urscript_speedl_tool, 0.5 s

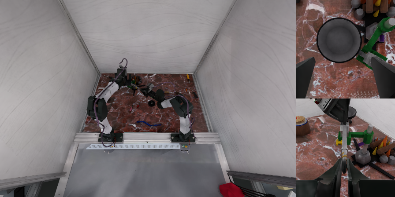R -50 800 572, -83 -11 54, 55 -7 83, 8. L -214 790 649, -4 65 76, 100 8 -2, 87. Camera 964, 1 86 51, 100 -1 0

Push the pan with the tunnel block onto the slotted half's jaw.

speedl(in_tool([0.000, 0.000, 0.000, 0.00, 0.00, 0.00]), a=5) # right
rq_move(255) # right
speedl(in_tool([-0.001, 0.001, 0.000, -0.01, 0.00, 0.00]), a=5) # left
rq_move(3) # left
